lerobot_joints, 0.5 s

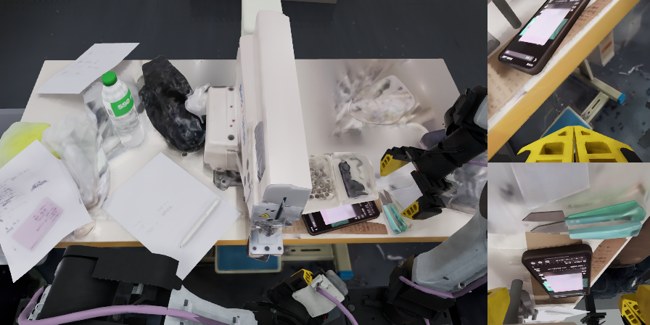R joints -25 97 62 -74 -20 53, 217 -346 70, -13 44 -89, -98 -17 6, 94. L joints -100 121 63 5 -52 -27, 56 -145 23, 72 -49 -49, -67 -68 -30, 0. Camera -90 0 706, 52 -3 -85, -4 -100 2
{"right_j1.pos": -24.5, "right_j2.pos": 96.7, "right_j3.pos": 61.7, "right_j4.pos": -73.6, "right_j5.pos": -20.1, "right_j6.pos": 53.3, "right_grip.pos": 99, "left_j1.pos": -99.7, "left_j2.pos": 121.1, "left_j3.pos": 62.6, "left_j4.pos": 5.4, "left_j5.pos": -52.3, "left_j6.pos": -26.6, "left_grip.pos": 0}

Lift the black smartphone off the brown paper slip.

{"right_j1.pos": -26.0, "right_j2.pos": 96.3, "right_j3.pos": 65.1, "right_j4.pos": -78.2, "right_j5.pos": -24.6, "right_j6.pos": 49.7, "right_grip.pos": 100, "left_j1.pos": -101.6, "left_j2.pos": 119.4, "left_j3.pos": 60.7, "left_j4.pos": 1.4, "left_j5.pos": -54.5, "left_j6.pos": -30.0, "left_grip.pos": 0}
